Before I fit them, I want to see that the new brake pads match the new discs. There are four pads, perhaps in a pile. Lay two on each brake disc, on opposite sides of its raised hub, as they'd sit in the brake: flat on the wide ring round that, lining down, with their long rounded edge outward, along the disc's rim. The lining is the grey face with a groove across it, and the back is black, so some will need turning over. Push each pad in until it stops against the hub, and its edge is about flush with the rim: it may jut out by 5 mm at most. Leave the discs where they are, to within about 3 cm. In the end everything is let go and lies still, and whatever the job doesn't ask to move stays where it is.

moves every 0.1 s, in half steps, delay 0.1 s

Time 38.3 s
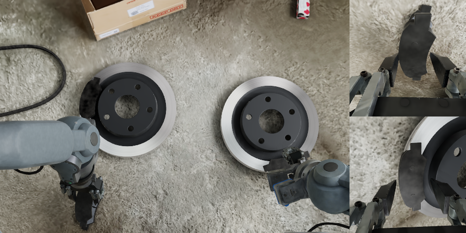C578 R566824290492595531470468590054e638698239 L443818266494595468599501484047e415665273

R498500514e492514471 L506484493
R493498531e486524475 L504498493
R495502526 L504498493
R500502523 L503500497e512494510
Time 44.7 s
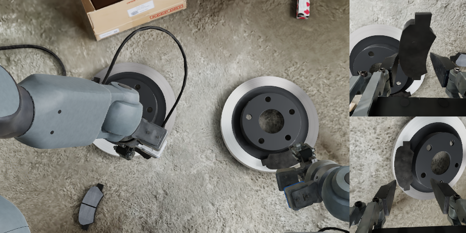C578 R566807291490593535470464588054e635697211 L477805299507600496452500412047e431650283

L525502538504538507490e511528505
L533504536507534504490
L534504534507536504490
L529504529507538504490e515522504
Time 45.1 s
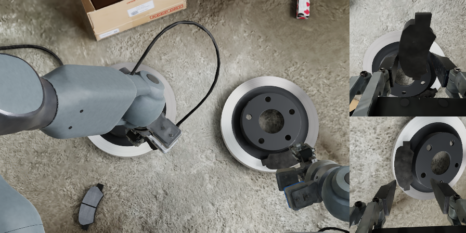C578 R566807291490593535470464588054e635697211 L482805306501600499429500429047e437653285

L522506531509536507490e497536497
L528508526509534505490
L530506525510534503490
L525506522509536505490e495532496
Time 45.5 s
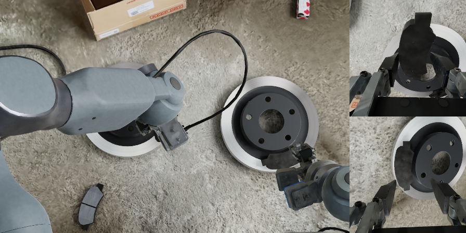C578 R566807291490593535470464588054e635697211 L486806311497600505414500449047e439657286

L525508522512536503490e491534493
L524510517512534501490
L521510514512534503490
L520510512513536504490e493524494
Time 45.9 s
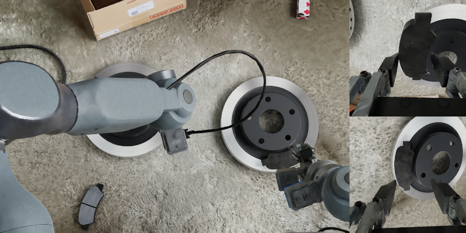C578 R566807291490593535470464588054e635697211 L491808317496599516403500477047e439663285

L521512508513534499490e486526492
L513508499505518497490
L506508502506516500490
L509510507510524501490e477526487
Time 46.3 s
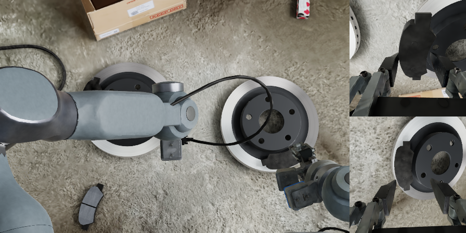C578 R566807291490593535470464588054e635697211 L494810319499597524400500497047e438667284

L508510502508524500490e467534483
L509512496507520496490
L510512501509524496490
L504514499509522498490e472528482
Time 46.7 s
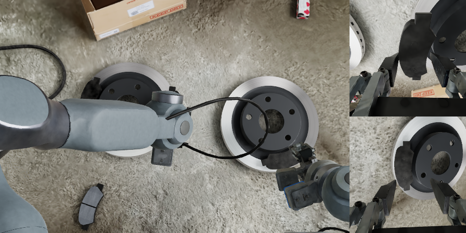C578 R566807291490593535470464588054e635697211 L495811321504595530401500513047e435670283

L501508498504512499490e472528482
L504504495
L506498500
L504498501
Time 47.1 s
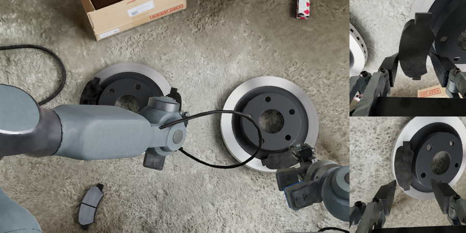C578 R566807291490593535470464588054e635697211 L495813321507594533403499522047e431674280

L504498501
L504498499
hold
hold
hold
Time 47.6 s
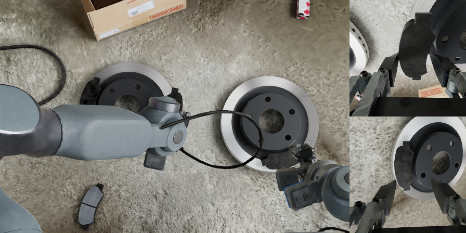C578 R566807291490593535470464588054e635697211 L495813321507594533403500523047e431674280

hold
L495526495
L491554489500498500490
L489560495e493566473
L495548505e490566470
L499532510
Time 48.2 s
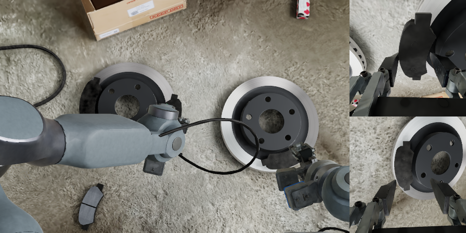C578 R566807291490593535470464588054e635697211 L495821319508594533403500523047e431681278

L498526508
L498518508e495532482
L499512504e489534478
L498508501
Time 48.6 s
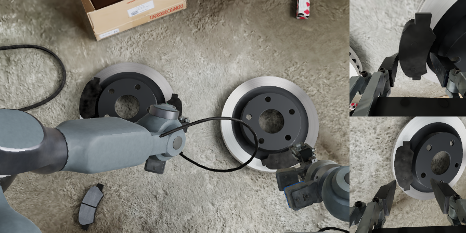C578 R566807291490593535470464588054e635697211 L495826320508594533403500523047e430689274

L499506502
L499502504502500501514
L499502504501500502508e488522482
L500498500503500513505e504530485
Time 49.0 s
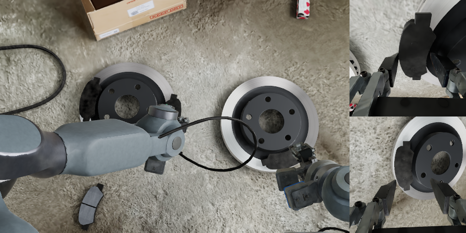C578 R566807291490593535470464588054e635697211 L495827321507594534403500522051e430691273

L500496492504498524500
L508492492506500531500
L508492492505500533500
L505494491505500533500e553546490
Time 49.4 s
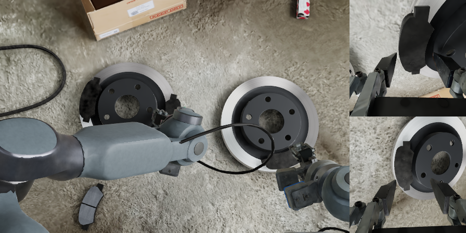C578 R566807291490593535470464588054e635697211 L494825321493592538404484521054e435695272

L500494494505502533500e548554478
L492502492501498517500
L481504501
L464502509e470512479
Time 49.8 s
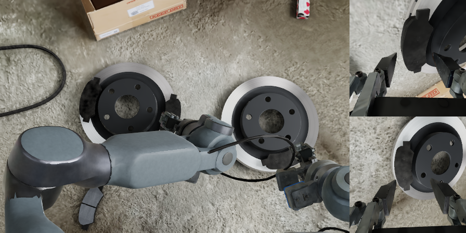C578 R566807291490593535470464588054e635697211 L495824320475588541409465520054e443703270

L467500507e468518474
L478504498
L484504498
L486504498
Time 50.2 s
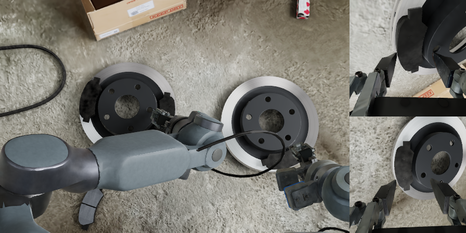C578 R566807291490593535470464588054e635697211 L490823322475588541409465520054e439705267

L486504498e487518480
L497502495e494524476
L511504491
L514498494
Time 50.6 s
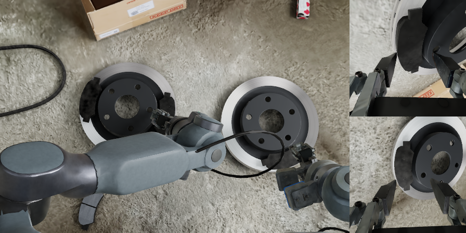C578 R566807291490593535470464588054e635697211 L490823321475588541409464520054e438708265

L516492494
L512472495e491508489
L512454495e480504488
L508434494
